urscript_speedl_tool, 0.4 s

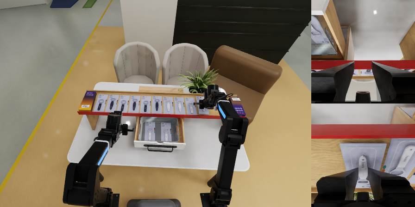R 350 845 674, 1 89 45, -100 -1 2, 18. L -182 817 481, 1 77 64, -100 -1 2, 31. Camera 1095, 2 77 63, 100 -3 0

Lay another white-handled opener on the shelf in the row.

speedl(in_tool([0.011, -0.001, 0.011, 0.00, -0.01, 0.00]), a=5) # right
rq_move(157) # right
speedl(in_tool([0.000, 0.000, 0.000, 0.00, 0.00, 0.00]), a=5) # left
rq_move(157) # left
